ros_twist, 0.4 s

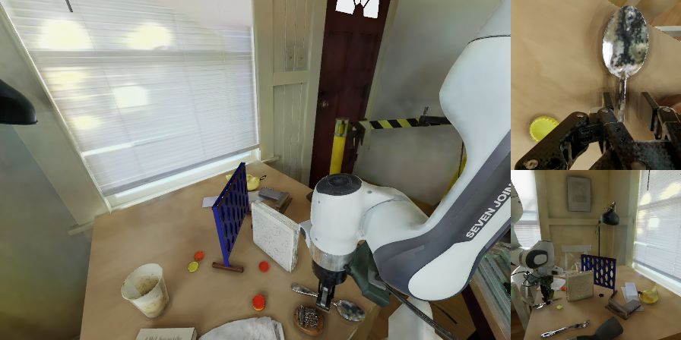R 454 137 17, -5 0 -100, 3 100 0, 33. Camera 468 434 537, 42 -77 -47, -89 -45 -6

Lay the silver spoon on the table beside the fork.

twist: {linear: {x: 0.001, y: 0.001, z: 0.000}, angular: {x: 0.01, y: -0.01, z: 0.00}}
gripper: {position: 0.000}
